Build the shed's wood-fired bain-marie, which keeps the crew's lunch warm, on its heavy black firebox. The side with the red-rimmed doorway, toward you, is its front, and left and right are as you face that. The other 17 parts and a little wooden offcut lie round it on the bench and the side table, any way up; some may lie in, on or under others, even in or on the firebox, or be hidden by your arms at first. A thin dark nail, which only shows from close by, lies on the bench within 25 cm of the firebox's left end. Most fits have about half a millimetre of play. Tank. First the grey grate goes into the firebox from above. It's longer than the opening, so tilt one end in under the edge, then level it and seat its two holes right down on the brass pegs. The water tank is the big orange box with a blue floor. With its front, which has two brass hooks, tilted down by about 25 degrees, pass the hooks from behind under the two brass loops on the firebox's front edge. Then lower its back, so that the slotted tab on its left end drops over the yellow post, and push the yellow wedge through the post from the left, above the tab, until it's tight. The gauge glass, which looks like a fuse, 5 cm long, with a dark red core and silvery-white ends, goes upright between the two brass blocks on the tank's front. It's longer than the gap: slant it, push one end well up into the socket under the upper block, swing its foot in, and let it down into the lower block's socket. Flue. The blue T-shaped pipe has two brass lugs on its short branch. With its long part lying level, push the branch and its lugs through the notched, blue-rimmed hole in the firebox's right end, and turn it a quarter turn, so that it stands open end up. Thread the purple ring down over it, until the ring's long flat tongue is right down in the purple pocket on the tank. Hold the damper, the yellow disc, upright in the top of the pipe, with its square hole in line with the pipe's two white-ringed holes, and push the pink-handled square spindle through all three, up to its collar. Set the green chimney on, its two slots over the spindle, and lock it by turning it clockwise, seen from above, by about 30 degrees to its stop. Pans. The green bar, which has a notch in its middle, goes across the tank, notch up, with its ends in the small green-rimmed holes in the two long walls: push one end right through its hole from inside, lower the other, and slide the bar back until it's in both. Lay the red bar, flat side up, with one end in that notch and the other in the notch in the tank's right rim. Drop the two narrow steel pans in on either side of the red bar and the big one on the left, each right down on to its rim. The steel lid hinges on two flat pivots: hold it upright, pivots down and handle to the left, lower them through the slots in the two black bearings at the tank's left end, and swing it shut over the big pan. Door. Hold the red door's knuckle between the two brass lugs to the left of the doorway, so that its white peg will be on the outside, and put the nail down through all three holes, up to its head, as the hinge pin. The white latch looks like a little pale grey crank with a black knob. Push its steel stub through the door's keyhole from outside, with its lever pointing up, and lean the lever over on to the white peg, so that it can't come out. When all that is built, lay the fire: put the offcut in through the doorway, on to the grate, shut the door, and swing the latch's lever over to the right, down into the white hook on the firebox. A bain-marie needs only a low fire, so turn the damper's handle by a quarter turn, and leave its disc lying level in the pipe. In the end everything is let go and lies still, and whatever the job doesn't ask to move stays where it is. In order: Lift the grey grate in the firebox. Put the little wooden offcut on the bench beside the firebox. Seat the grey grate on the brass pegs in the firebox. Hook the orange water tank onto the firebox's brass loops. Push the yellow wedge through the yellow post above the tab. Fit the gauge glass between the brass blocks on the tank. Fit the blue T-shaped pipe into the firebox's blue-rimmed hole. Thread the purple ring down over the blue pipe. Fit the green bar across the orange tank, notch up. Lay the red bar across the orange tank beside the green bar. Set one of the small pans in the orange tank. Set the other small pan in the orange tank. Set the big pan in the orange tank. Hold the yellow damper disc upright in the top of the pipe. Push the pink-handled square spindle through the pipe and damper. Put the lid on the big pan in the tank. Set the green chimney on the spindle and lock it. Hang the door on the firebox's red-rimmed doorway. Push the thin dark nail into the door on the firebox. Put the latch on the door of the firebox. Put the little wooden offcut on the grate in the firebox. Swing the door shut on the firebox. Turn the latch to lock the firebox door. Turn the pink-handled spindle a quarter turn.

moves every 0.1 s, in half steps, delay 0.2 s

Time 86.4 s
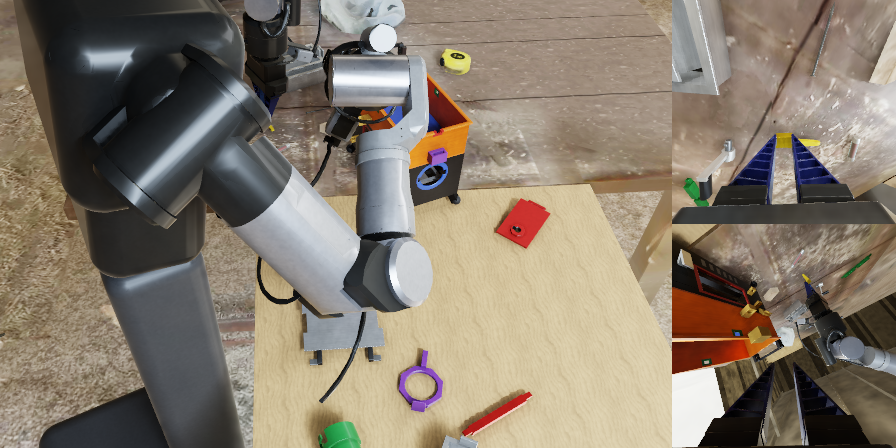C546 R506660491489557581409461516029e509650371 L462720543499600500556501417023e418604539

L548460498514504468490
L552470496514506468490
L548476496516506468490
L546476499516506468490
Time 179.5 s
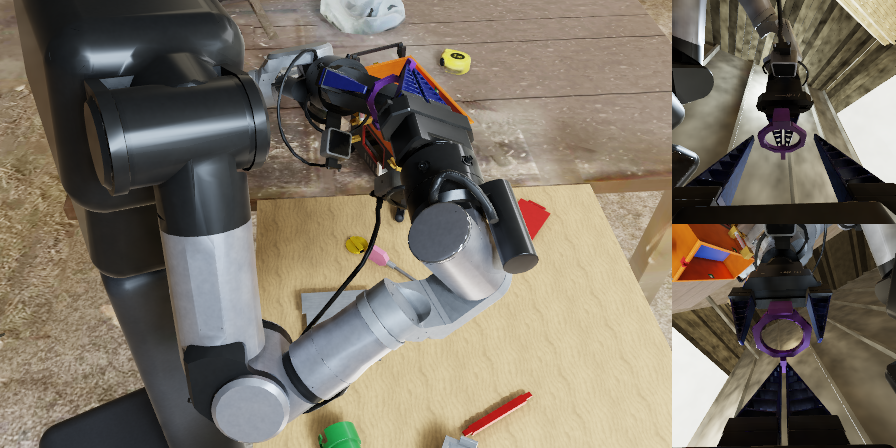C546 R522619431485495599412455484008e477658342 L518628426535460415588545515089e428664484

L500496498
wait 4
L500498500500500500460
L500500500500500500460
L500500500500500500460
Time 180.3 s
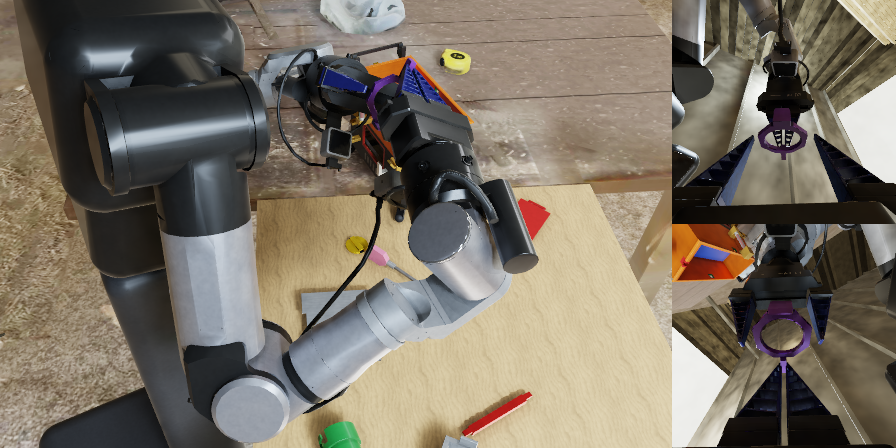C546 R522619431485495599412455484008e477658342 L518628426535460415588545515083e428664484

L502500500500500500460
L502500500500500500460
L502500500500500500460
hold
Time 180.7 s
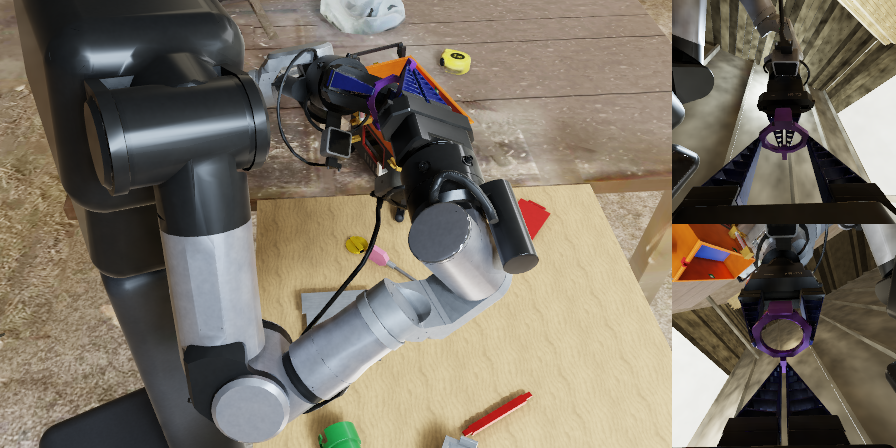C546 R522619431485495599412455485008e477658342 L518628426535460415588545515064e428664484

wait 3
R498500500500500502528
R498500500500500502527
R500500500500500500520
hold
hold
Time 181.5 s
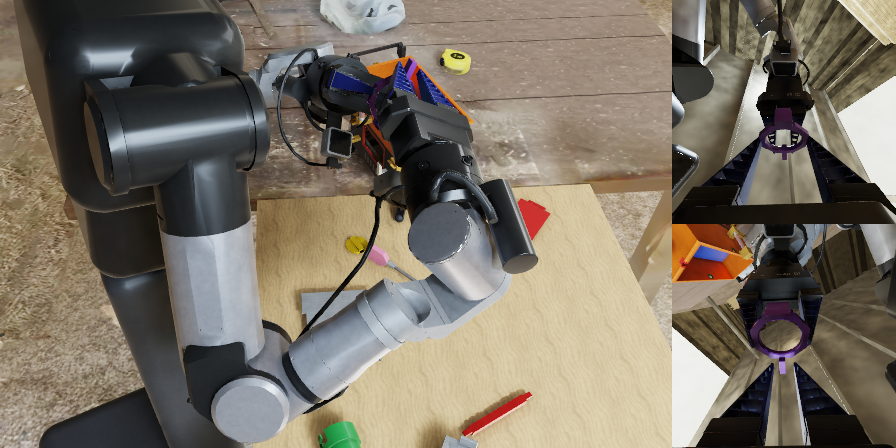C546 R521619431485494599413454484032e477658342 L519627426535460415588545515064e428664484

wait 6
R502502486
R504504469
R506504463
R506502469
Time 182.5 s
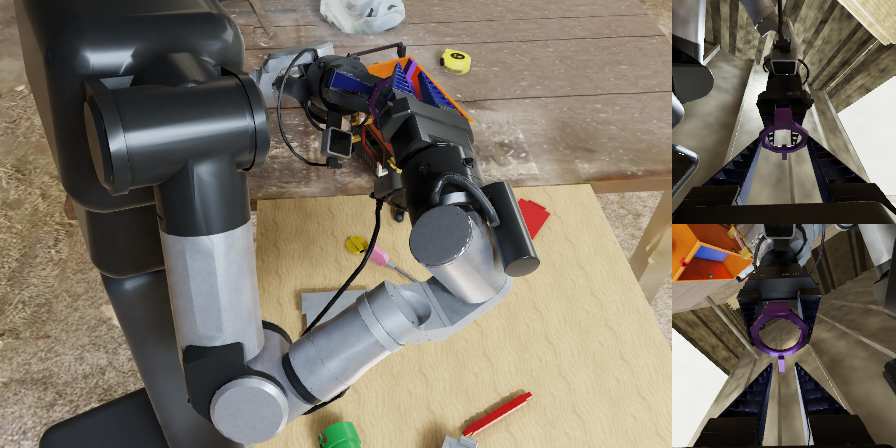C546 R522619429485494599412455484034e476657341 L519628426535460415588545515064e428664484

R505502475
R504502479
R503502488
R503502490
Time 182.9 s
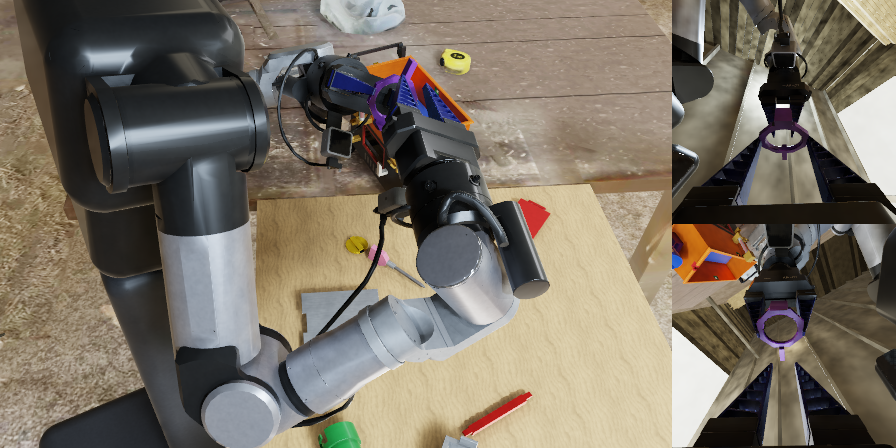C546 R523619424485494599412454484034e476656339 L519628426535460415588545515064e428664484

R502502486
R502502486
R502502486
R502502486
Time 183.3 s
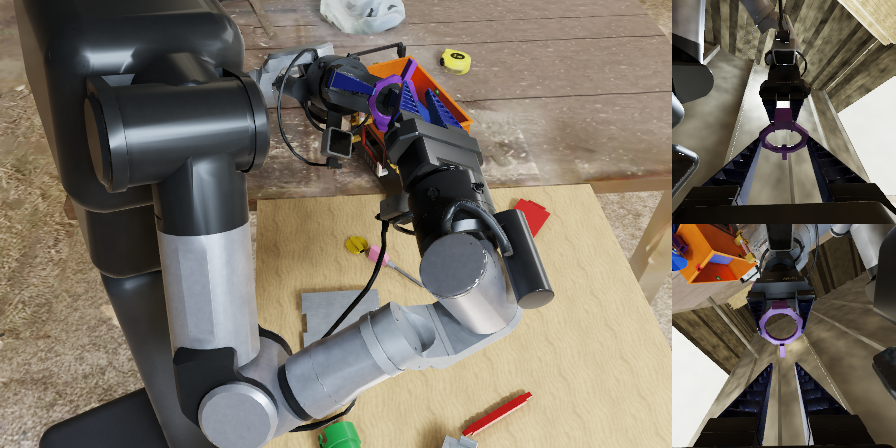C546 R523619421485494599412455484034e475656338 L519628426535460415588545515064e428664484

R501502492
hold
hold
hold
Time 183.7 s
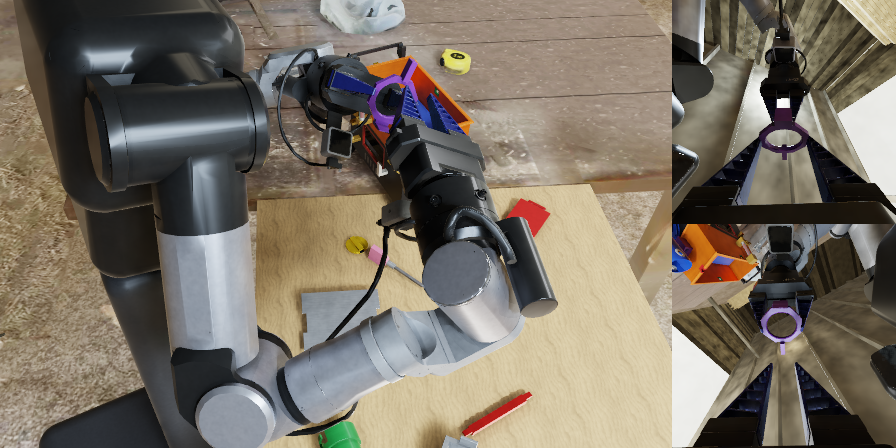C546 R523619419485494599412454484034e475656338 L519628426535460415588545515064e428664484

L509504509516502502490
L518506518530504502490
L521500526536504500490
L521500524536504502490
L523502523536504502490
L523504523536506502490
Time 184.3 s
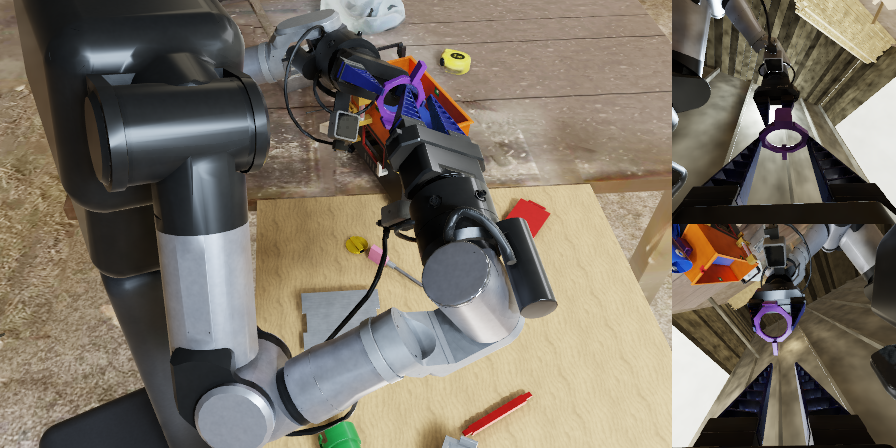C546 R523619419485494599412454484034e475655337 L522630430533480408587544522064e434659496

L523512523536506502490
L523516522536506502490
L521520522537506504490
L521520524537504504490
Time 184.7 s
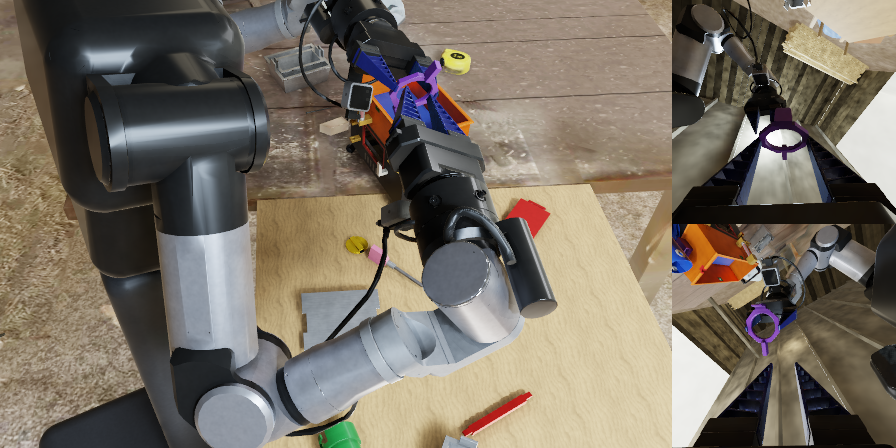C546 R523619419485494599412454484034e475655337 L527632434530506405588538529064e442649507

R517502510488508503500 L521524524537504504490
R532504518477514509500 L523526522537506504490e538430534
R535512522473516509500 L523528523537506504490e538426530
R535520522473516509500 L523530525537504504490
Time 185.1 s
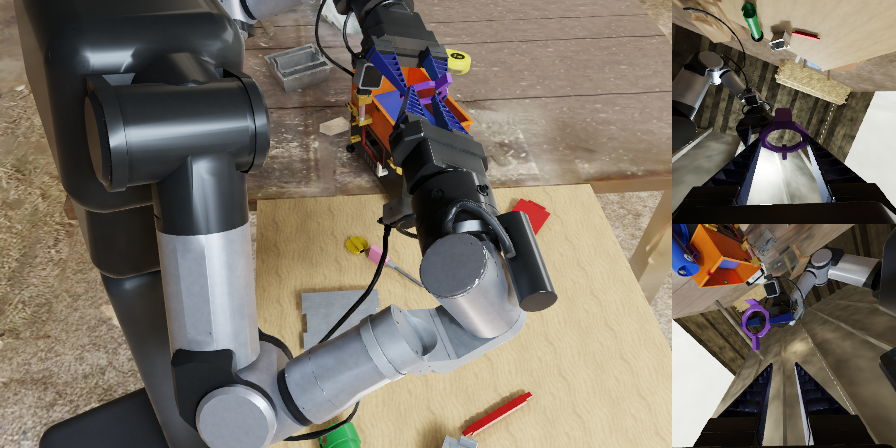C546 R526620420489500599413451490034e476654336 L531637439526532409588532536064e451637514

R535534524471516509500 L521532524537504504490
R535544524471516509500 L521532524537504504490
R533550524473516509500 L523532523535504504490e534432500
R533556522475516509500 L523532523535504504490e534430496
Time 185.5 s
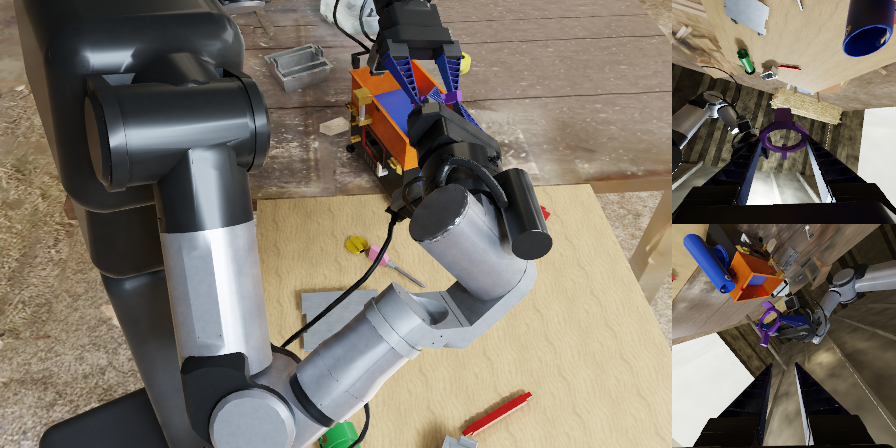C546 R533625424500518598417445510034e480649330 L535642443522553418588525540064e458626517

R518534516484508504500 L514522518523502503490
R516536514486506504500 L510522515518502502490
R528554517481512506500 L512532517525504503490
R524552515483510506500 L514526513525504503490e524456485
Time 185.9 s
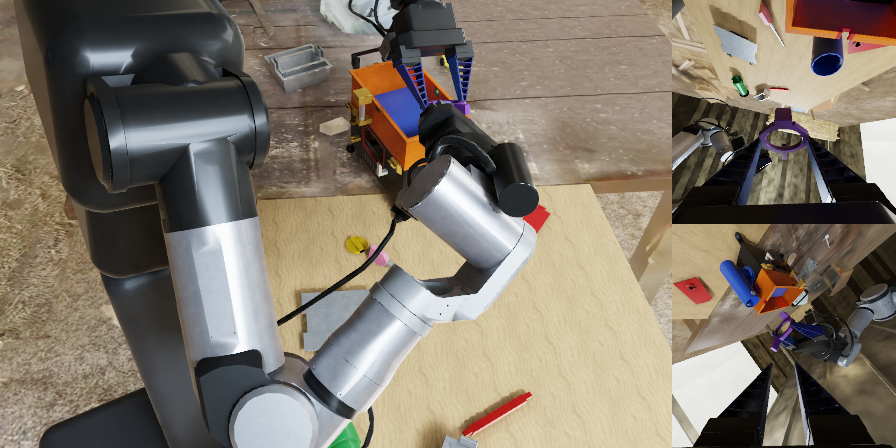C546 R540635428509536593423444529034e485645327 L540649448518571432589517542064e465613516

R518552516485508506500 L516528514525504503490e524454483
R522562516483510508500 L517536524529504503490
R516552512487506506500 L514530516522502501490
R513542511490506503500 L516536516527504503490
